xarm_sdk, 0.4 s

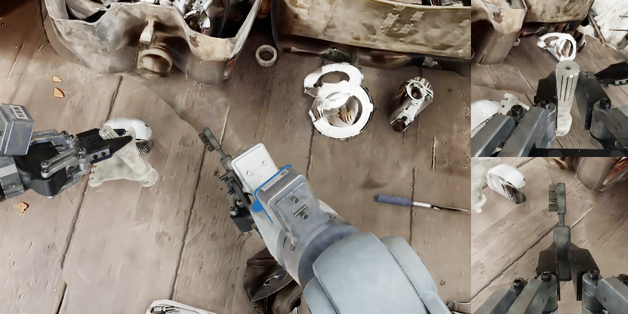R 404 -18 134, 51 48 -72, 75 -66 10, 11. L 397 126 195, 64 -69 -33, -57 -72 40, 16. Camera 200 -52 747, 34 6 -94, 21 -98 2
right.set_servo_cartesian([404.3, -18.2, 134.4, 172.5, -43.6, 54.1])
right.set_gripper_position(89)
left.set_servo_cartesian([396.5, 126.4, 194.5, 129.7, -58.9, 7.4])
left.set_gripper_position(133)

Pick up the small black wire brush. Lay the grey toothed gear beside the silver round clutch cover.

right.set_servo_cartesian([428.9, 15.3, 75.3, 178.3, -39.1, 50.4])
right.set_gripper_position(0)
left.set_servo_cartesian([394.6, 234.3, 191.4, 130.9, -58.8, 18.3])
left.set_gripper_position(0)
